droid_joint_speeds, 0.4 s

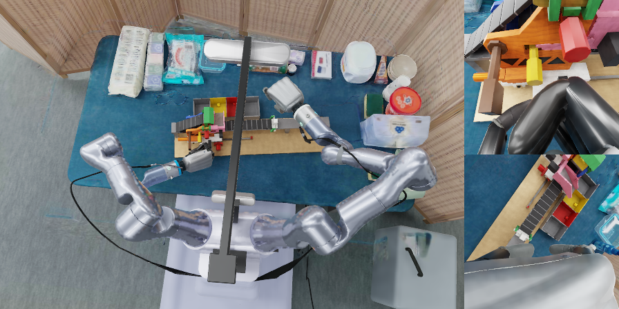R joints 53 -45 29 -121 -43 34 -46, 430 -104 291, 6 28 -96, 69 68 24, 21, tips -11 101 116, -23 126 133, -28 81 85, -45 82 78, -63 85 73. L joints -47 -86 27 -92 93 78 91, 313 142 72, 69 6 -72, 8 -100 -1, 14, tips -6 94 115, 14 113 144, 16 84 79, 34 89 74, 51 87 66. Camera -70 -10 1304, 29 3 -96, 9 -100 0

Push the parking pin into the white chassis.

[0.00, 0.00, 0.00, 0.00, 0.00, 0.00, 0.00, 0.76, 0.000, 0.000, 0.000, 0.000, 0.000, 0.000, 0.000, 0.000, 0.000, 0.000, 0.000, 0.000, 0.000, 0.000, 0.000, 0.00, 0.09, 0.02, -0.23, 0.00, 0.01, 0.13, 0.76, 0.001, -0.002, 0.004, 0.000, 0.008, 0.003, 0.000, 0.000, 0.000, 0.000, 0.000, 0.000, 0.000, 0.000, 0.000]
